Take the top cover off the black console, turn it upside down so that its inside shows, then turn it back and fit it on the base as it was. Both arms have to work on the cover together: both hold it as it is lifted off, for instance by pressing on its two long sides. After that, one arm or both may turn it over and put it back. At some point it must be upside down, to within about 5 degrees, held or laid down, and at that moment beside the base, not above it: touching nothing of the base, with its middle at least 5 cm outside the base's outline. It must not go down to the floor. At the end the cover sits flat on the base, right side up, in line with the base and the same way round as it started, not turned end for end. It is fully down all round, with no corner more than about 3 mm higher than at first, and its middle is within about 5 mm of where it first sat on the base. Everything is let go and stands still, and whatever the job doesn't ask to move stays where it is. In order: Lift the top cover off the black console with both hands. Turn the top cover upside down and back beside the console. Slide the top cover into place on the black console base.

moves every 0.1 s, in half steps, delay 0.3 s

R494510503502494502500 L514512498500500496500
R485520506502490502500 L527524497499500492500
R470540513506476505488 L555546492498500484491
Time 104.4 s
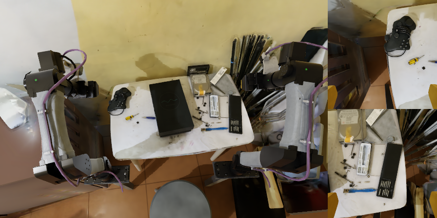C562 R594653358496587549600500507093 L417654346497588548600499509093

R456546519513464510488 L580554491503500476491
R439556527521450512482 L606568488506500466486
R425560536528438517487 L620576492509496459491
R419560541532430518481 L627580498509494453486
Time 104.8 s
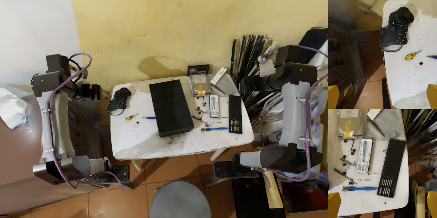C562 R592662358492589545599503513082 L423664344503591542600494508085

R414556545536426520486 L628578505510494449490
R414548545538422522480 L623568512510492445485
R417546543538420522487 L621560516511492443489
R419546539535420524481 L615550519509492441485
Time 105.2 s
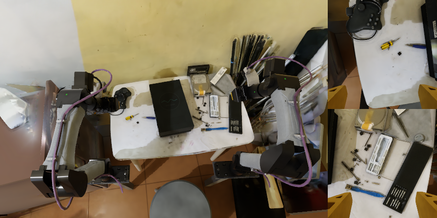C562 R583678360471586543591511540057 L442681339520591538597476507067

R420546533533420524487 L612542521509494441490
R423540525533420526480 L604532524509494439485
R425534520531420526486 L602526526509496439490
R430530512531420528485 L593518529509498439489
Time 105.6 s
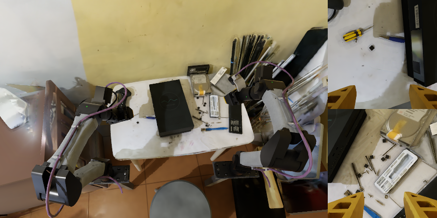C562 R573689365448577537570514570031 L458697337540585535588454511047

R433524504529420527492 L589514528507500438493
R439508505529424527500 L579504529507500440500
R445494502529428527500 L571494526509502443500
R453488491521438527500 L559482527510502449500
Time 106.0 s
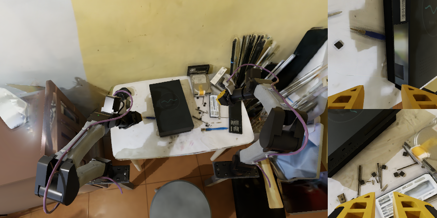C562 R564700367430569520539512591010 L471707338559573535574434515031

R460488481513448526500 L550476524511504455500
R467484476506460521500 L540472521510506463500
R470480476502470518500 L533472514509506471500
R476478477496480516500 L523474509508506479500
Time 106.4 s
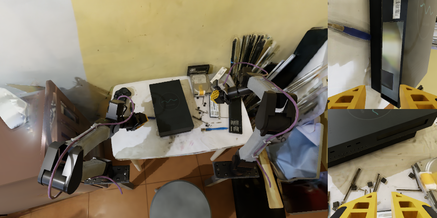C562 R559703371422562506508501600010 L478711340572560536557420518031

R482478480492488515500 L516478504508504485500
R484480482490494515500 L512484501507504491500
R486480484488496513500 L510490499505504493500
R485480486488498513500 L510490499505504494500
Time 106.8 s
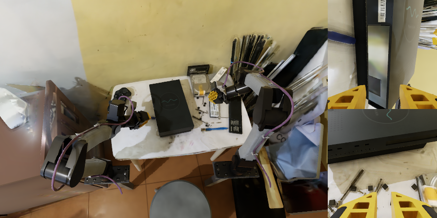C562 R557703370420560499496496600010 L480709342577552537549414516031

R489484487489498511500 L508492497503504494500
R491488487491500507500 L506496497
R495494489492500503500 L504500496
R497496494
